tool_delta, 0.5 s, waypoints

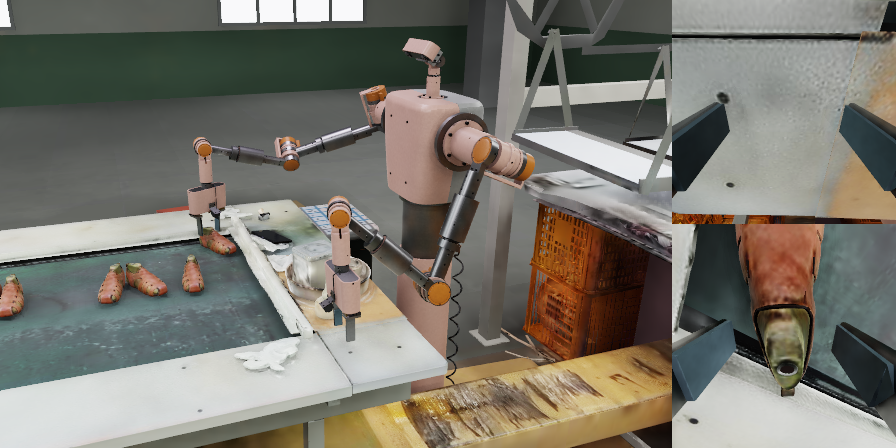R -452 807 2152, -1 100 0, -66 -1 -75, 68. L 21 790 1410, 4 100 0, -34 1 94, 78. Camera 827, 0 34 94, 100 0 0

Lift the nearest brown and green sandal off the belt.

R500499540500501500499 L500500500
